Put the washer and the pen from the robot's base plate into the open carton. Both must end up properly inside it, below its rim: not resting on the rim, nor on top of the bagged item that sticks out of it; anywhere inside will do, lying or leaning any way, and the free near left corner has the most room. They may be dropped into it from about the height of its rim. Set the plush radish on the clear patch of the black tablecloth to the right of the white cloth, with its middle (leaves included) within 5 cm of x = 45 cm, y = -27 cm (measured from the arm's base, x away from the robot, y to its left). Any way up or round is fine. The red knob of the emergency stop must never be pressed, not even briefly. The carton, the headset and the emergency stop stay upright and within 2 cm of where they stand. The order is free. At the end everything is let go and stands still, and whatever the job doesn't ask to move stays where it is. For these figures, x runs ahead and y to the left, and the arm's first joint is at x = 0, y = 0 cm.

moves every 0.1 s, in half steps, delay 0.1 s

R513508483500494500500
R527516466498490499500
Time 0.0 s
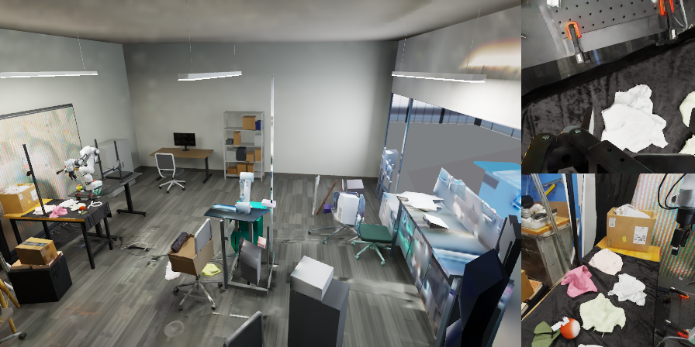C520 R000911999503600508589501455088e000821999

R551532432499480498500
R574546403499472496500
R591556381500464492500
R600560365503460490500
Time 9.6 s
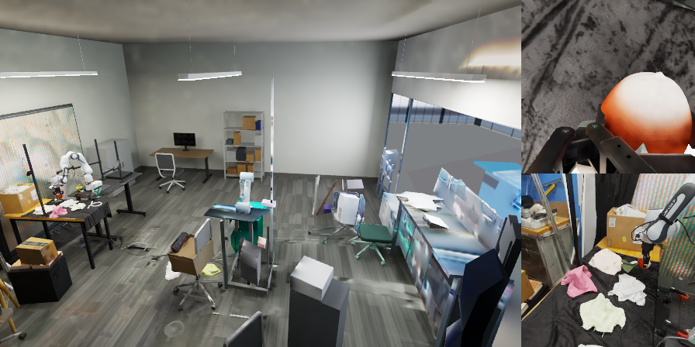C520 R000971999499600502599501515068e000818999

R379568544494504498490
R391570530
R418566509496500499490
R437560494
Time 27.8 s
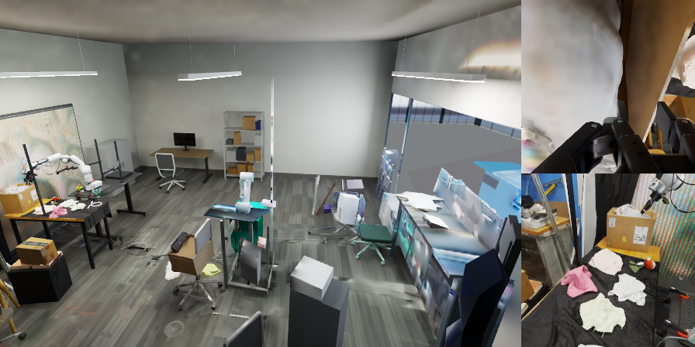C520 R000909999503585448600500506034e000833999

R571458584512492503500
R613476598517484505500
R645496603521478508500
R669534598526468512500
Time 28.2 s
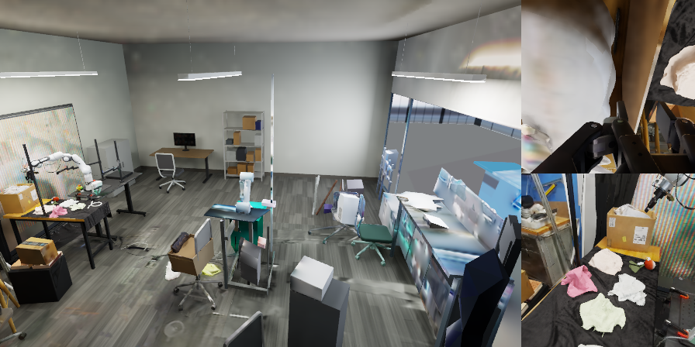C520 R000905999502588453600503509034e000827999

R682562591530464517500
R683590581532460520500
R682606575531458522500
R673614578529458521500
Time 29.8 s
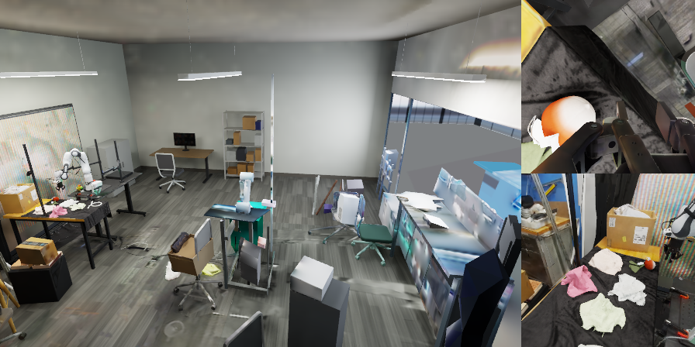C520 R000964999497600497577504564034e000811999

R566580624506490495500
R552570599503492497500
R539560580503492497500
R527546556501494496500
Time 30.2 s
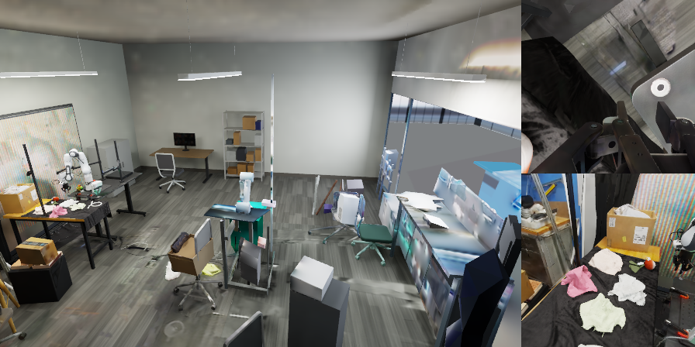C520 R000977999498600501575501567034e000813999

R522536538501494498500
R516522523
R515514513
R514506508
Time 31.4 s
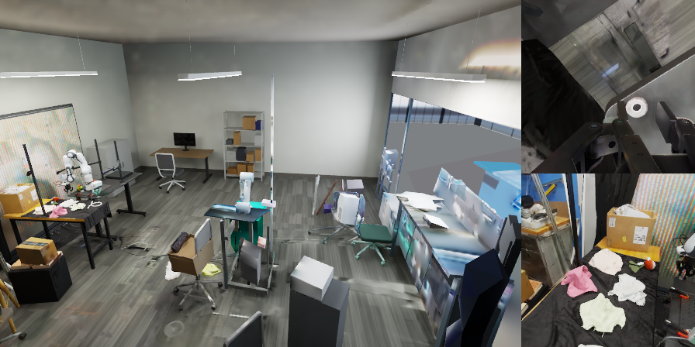C520 R000983999499600501573500569034e000816999

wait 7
R498504499500496500500
R498510499500490500500
R498512499501488498500
R498516501501490498500
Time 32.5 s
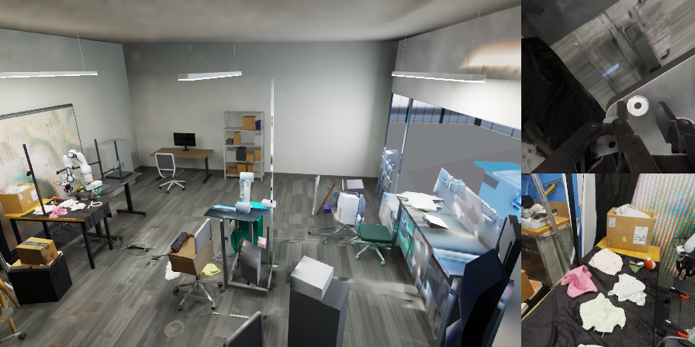C520 R000983999499600501571500570034e000816999

R498520501501494498500
R498524501
R498526501
R498524501
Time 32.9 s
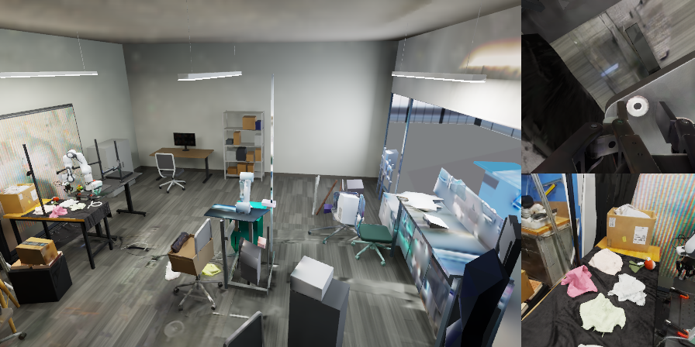C520 R000983999499600501569500572034e000817999

R496520501
R494518500
R492516500
R494514500
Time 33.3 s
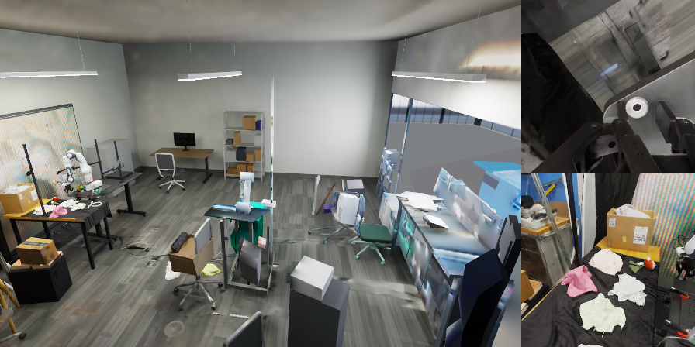C520 R000984999499600501569500573034e000817999

R496510501
R498506499
R500500500
hold
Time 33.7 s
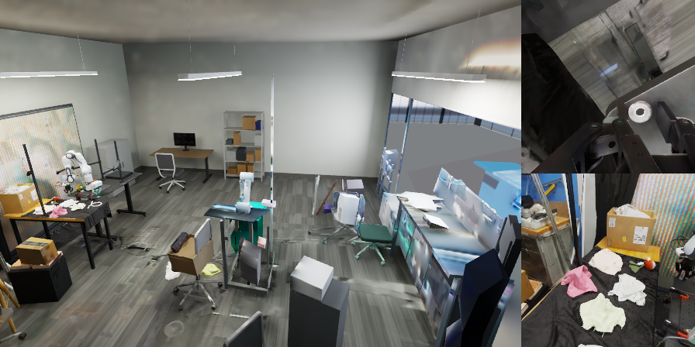C520 R000986999500600501569499573034e000818999

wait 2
R500500500500500500481
R500500500500500500481
R502500501500500500484
R502502501500500500493
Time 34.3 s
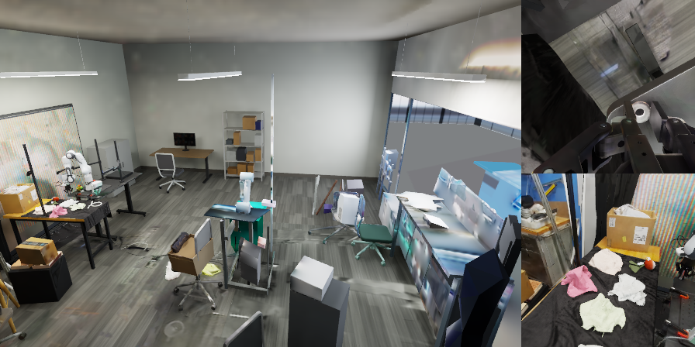C520 R000986999499600501569500573021e000818999

R502502501500500500493
R502502501500500500493
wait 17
R502496501
R502492501501498498490
R501474496
R500454492
R490424462500500500490
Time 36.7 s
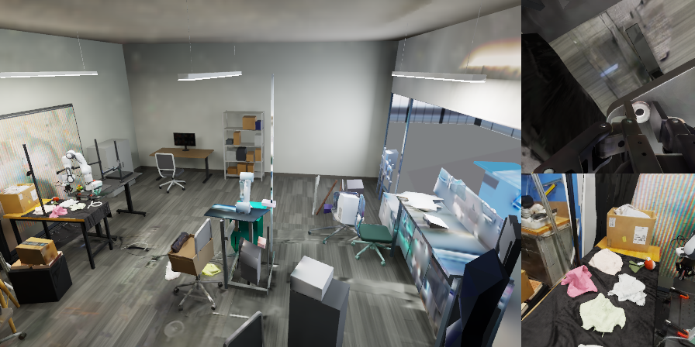C520 R000985999500600501568499573021e000818999

R478394433
R462374395501504504490
R452364371500506506490
R444362358501506504490
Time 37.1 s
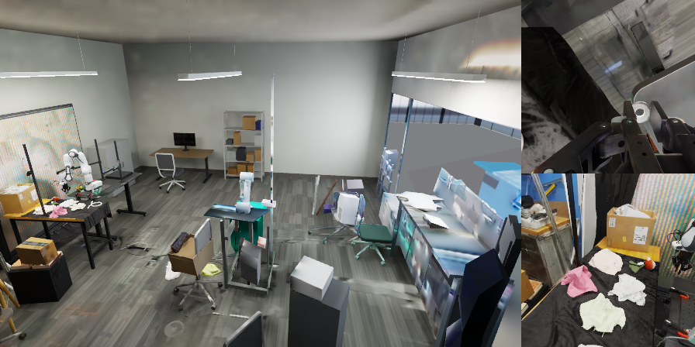C520 R000975999499600501567500575021e000813999

R437362359501506504490
R428360370499508502490
R420360381500508500490
R412356395501508498490
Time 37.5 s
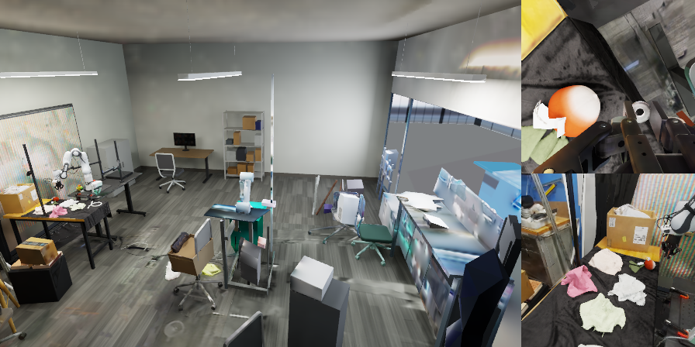C520 R000957999496600501567502575021e000810999

R410352403499508496490
R403348413499508496490
R399350418497506495490
R391358424497506495490
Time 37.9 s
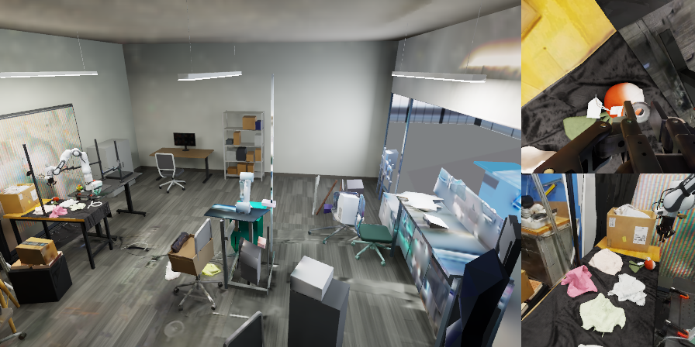C520 R000936999494600502567503574021e000810999

R385364431495506494490
R373374436495506494490
R364380437495504494490
R354398436495504494490
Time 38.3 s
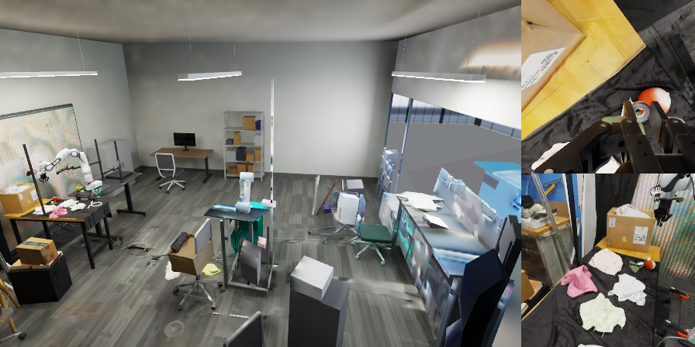C520 R000916999493600501569504572021e000813999

R347412432495502494490
R356444430497502497490
R365470429
R390504434496500499490
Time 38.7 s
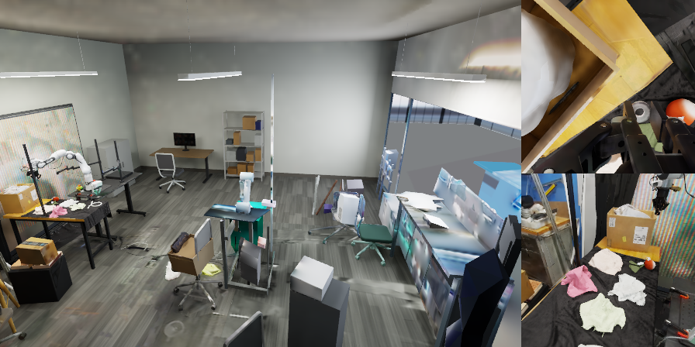C520 R000905999492600500571506570021e000821999

R411526440
R445538453
R471538462
R490514472
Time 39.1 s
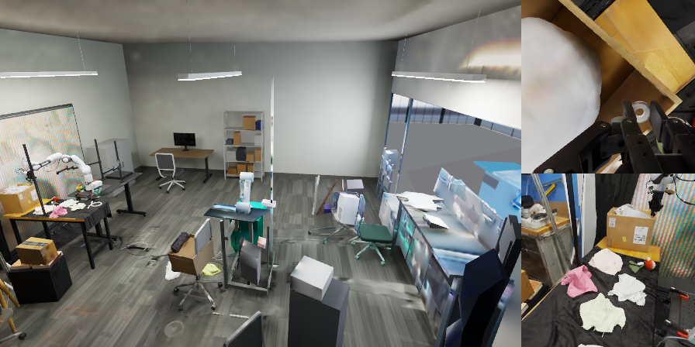C520 R000913999492600499572507569021e000833999

R501490475
R505472476
R509464478
R512466481
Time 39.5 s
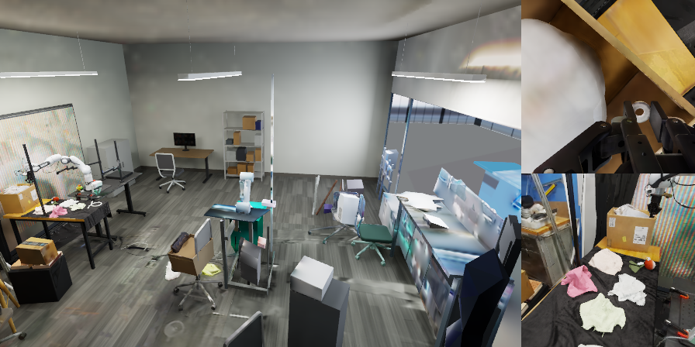C520 R000918999493600499572506569021e000837999

R514468481
R515474484
R517480491
R513488498
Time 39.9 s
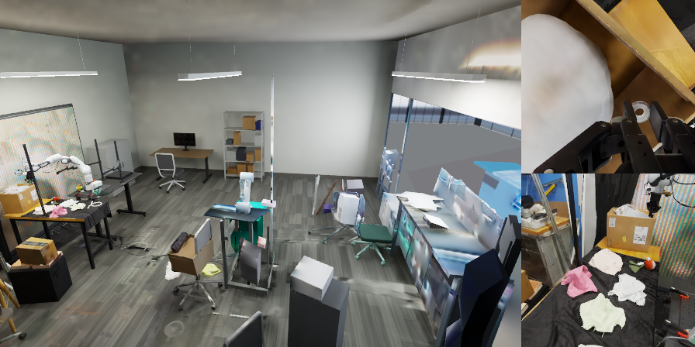C520 R000915999492600498571507570021e000837999

R510494503
R507498506
R505500504
R504502501
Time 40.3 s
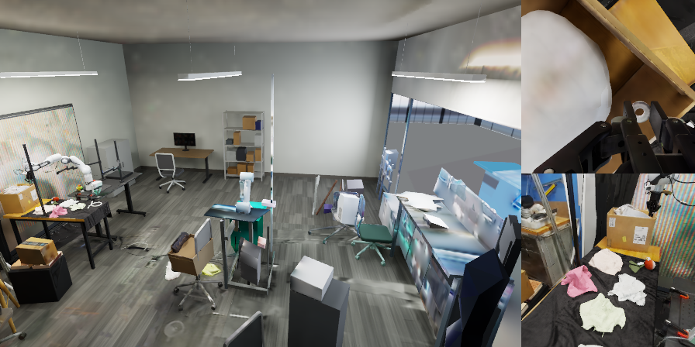C520 R000913999492600499571506570021e000836999

R504502499
R505502497
R504502499
R504502499
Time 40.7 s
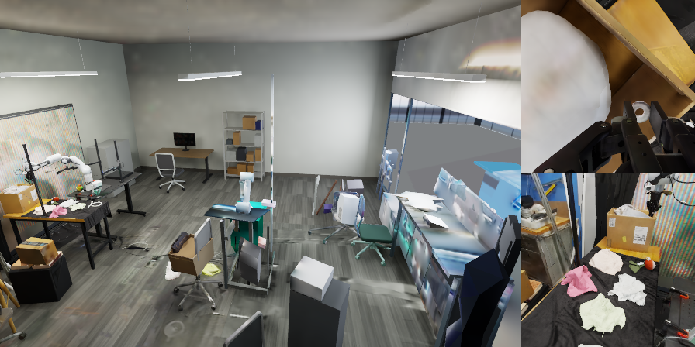C520 R000913999492600499571506570021e000836999

hold
hold
hold
hold
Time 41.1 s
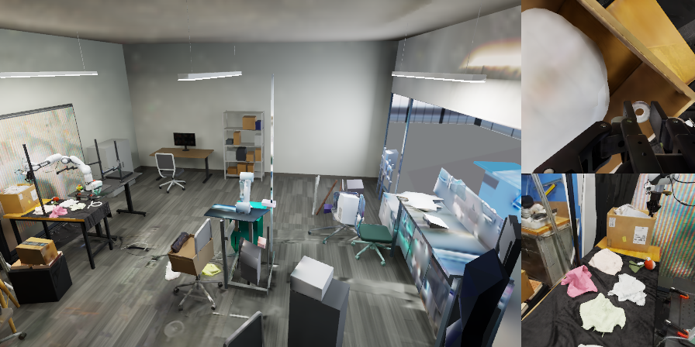C520 R000914999493600499571506570021e000836999

hold
hold
R496502499499502502514
R496500499499502502513
R496500499499502502513
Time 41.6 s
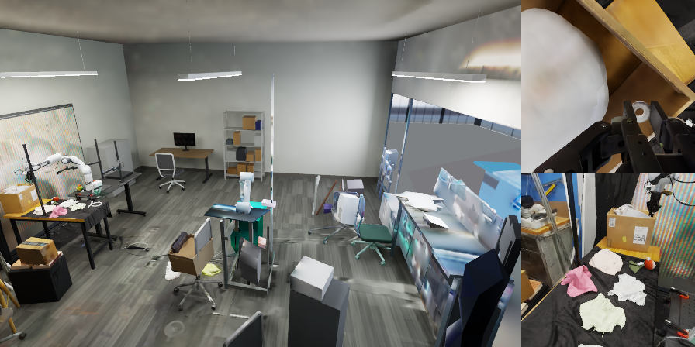C520 R000914999493600499571506570021e000836999

R499500498499502502505
hold
hold
hold
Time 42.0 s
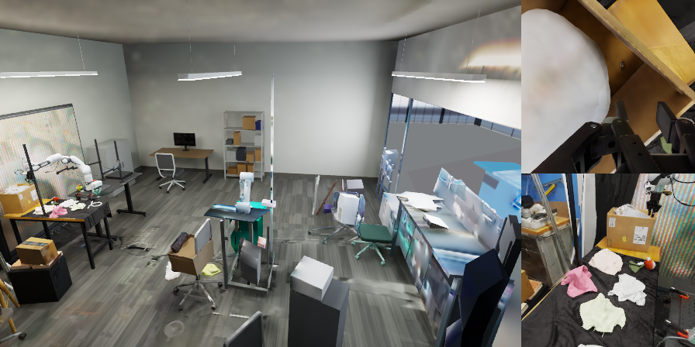C520 R000914999492600498571507570034e000835999

hold
hold
hold
hold
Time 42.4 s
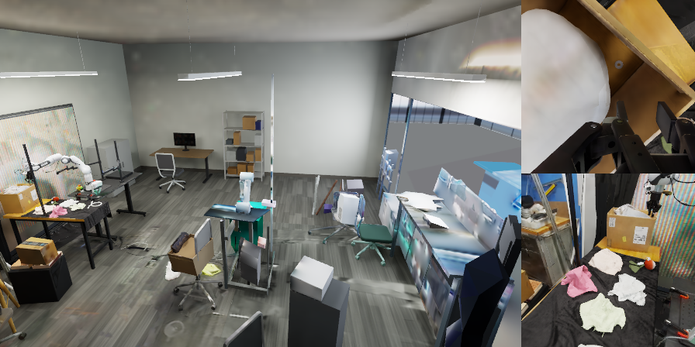C520 R000914999492600498572507570034e000835999

R504482499
R509466498
R535440494
R563420491
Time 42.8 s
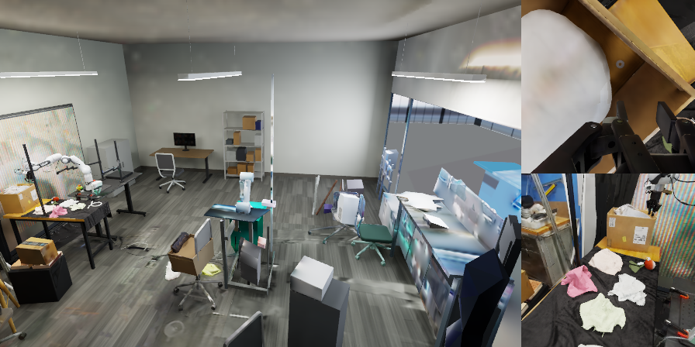C520 R000911999491600498572508569034e000834999

R595418488
R614422488
R602444493
R584466500
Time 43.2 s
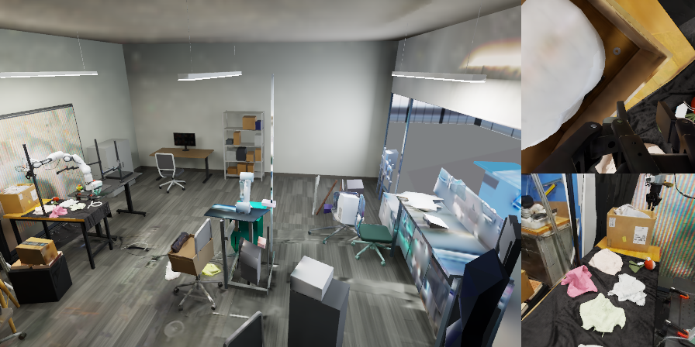C520 R000899999490599497572509569034e000827999

R553486505
R529500508
R515506506
R508506502
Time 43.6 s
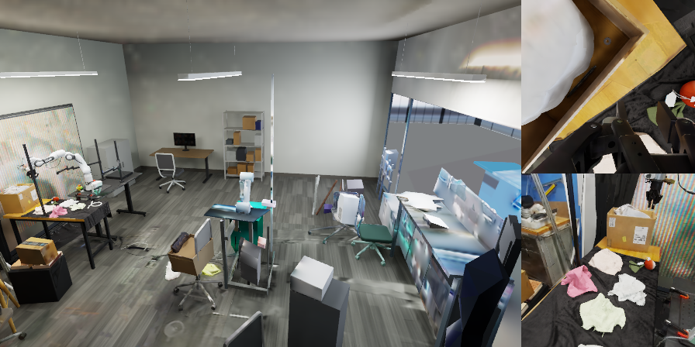C520 R000896999491600498572508569034e000822999

R504502499
hold
hold
hold
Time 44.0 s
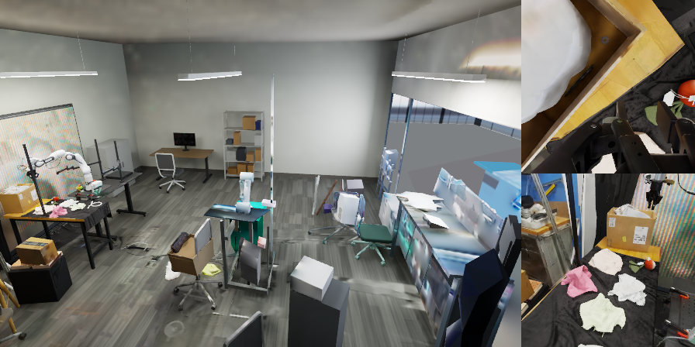C520 R000896999491600498572507569034e000822999

hold
hold
hold
hold
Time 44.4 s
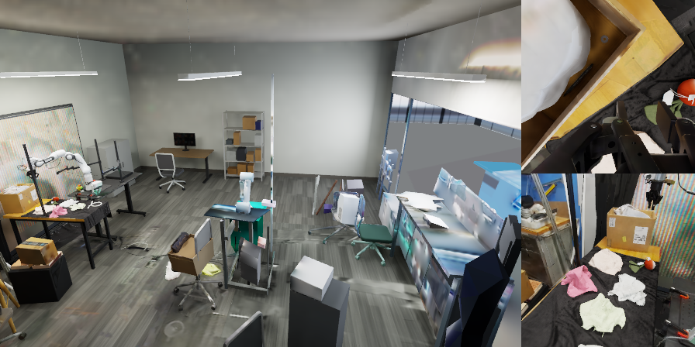C520 R000896999492600498572507569034e000822999

R496498499
R496498499
R496500499
R496502499
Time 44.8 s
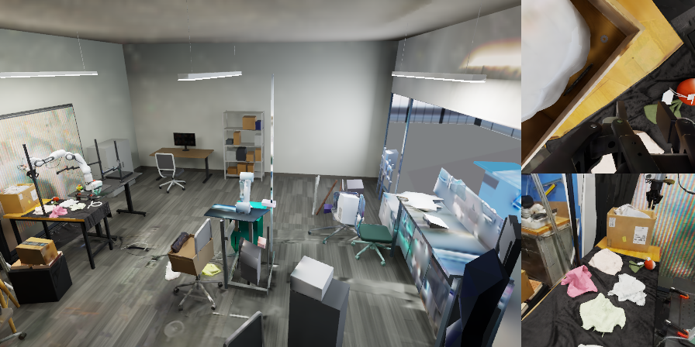C520 R000896999492600498572507569034e000822999

R496502499
R496502499
R496502499
R496504499
R496504499
R496504499
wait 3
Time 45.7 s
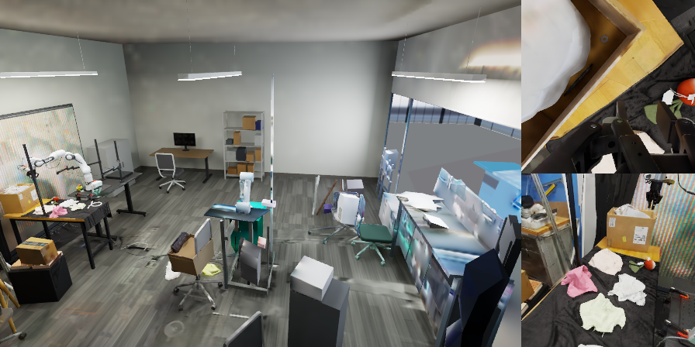C520 R000896999492600498572507569034e000822999

hold
hold
hold
hold
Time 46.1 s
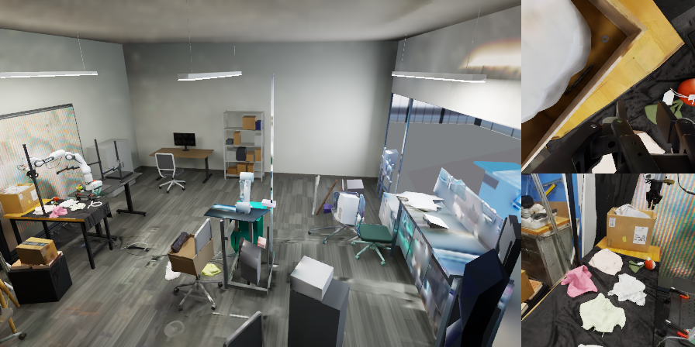C520 R000896999492600498572507569034e000822999

done
